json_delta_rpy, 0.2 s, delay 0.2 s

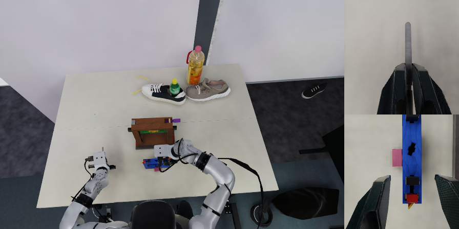R 291 -22 133, -1 50 -86, 100 3 0, 43. L 329 281 59, 76 22 -61, 17 -98 -14, 6. Camera 36 -40 1035, 47 -3 -88, -5 -100 1

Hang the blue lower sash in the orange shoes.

{"right": {"grip": 0.54}, "left": {"position": {"x": -5.7, "y": -16.8, "z": 2.1}, "rotation": {"roll": 1.6, "pitch": 0.3, "yaw": -7.8}, "grip": 0.00}}
